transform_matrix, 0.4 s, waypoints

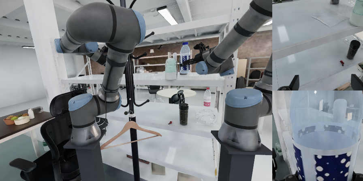R 459 -232 548, 69 65 -30, 69 -73 0, 70. L 423 295 550, 58 -57 -59, -70 -71 0, 87. Camera -565 -1 588, 97 14 -21, 13 -99 -7
right matrix: 0.217 0.688 0.693 0.459 0.211 -0.726 0.654 -0.232 0.953 0.004 -0.303 0.548; gripper: 0.070
left matrix: 0.417 -0.700 0.580 0.423 -0.412 -0.714 -0.566 0.295 0.810 -0.003 -0.586 0.550; gripper: 0.087

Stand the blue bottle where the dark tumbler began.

right matrix: 0.236 0.597 0.767 0.492 0.182 -0.802 0.569 -0.263 0.955 0.005 -0.298 0.537; gripper: 0.030
